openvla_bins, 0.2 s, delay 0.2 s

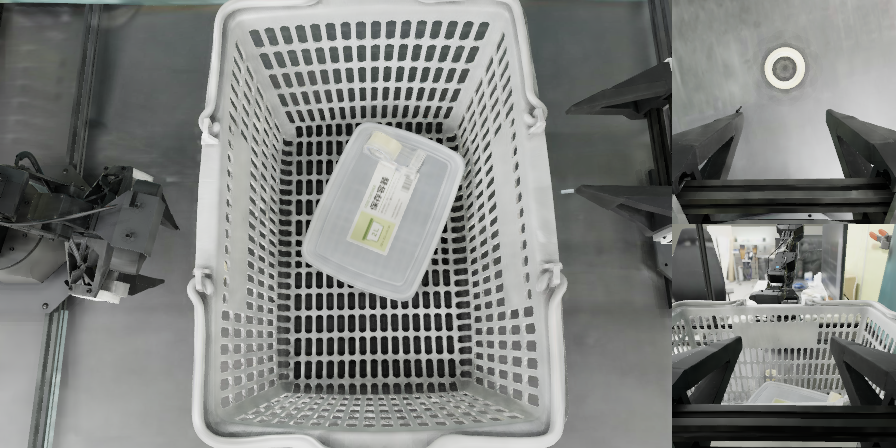R 215 -63 491, -100 -3 -8, 0 -96 27, 63. L -220 34 733, 45 30 84, -18 95 -24, 63. Camera 790, -5 -26 -96

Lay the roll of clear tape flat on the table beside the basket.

done
